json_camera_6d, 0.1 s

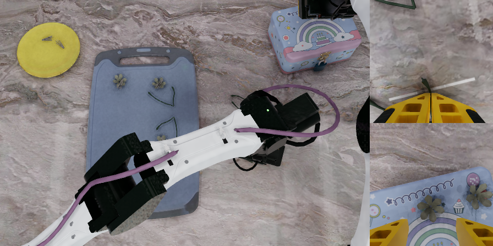R 287 -244 895, 1 -5 100, 100 -4 -1, 45. L 148 57 895, 8 20 98, 96 26 -13, 1. Camera 871, -2 -36 -93
{"right": {"position": [0.287, -0.244, 0.895], "rotation": [-0.045, -0.998, -0.048, 0.999, -0.044, -0.010], "gripper": 0.045}, "left": {"position": [0.148, 0.057, 0.895], "rotation": [0.279, -0.945, 0.171, 0.957, 0.259, -0.129], "gripper": 0.001}}

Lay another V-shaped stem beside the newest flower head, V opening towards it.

{"right": {"position": [0.287, -0.244, 0.895], "rotation": [-0.045, -0.998, -0.047, 0.999, -0.044, -0.010], "gripper": 0.045}, "left": {"position": [0.137, 0.048, 0.856], "rotation": [0.303, -0.936, 0.182, 0.951, 0.283, -0.127], "gripper": 0.000}}
